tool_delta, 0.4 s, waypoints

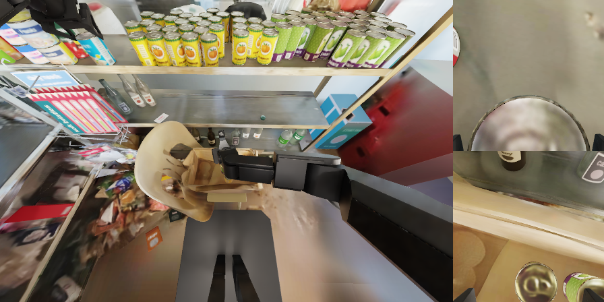R -13 565 311, -13 82 56, 97 0 23, 63. L -450 175 525, -12 83 54, 98 1 20, 76. Base. Camera 246, 1 87 49, 100 -1 0

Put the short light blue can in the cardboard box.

R527495466501501500501 L497501503500499500498
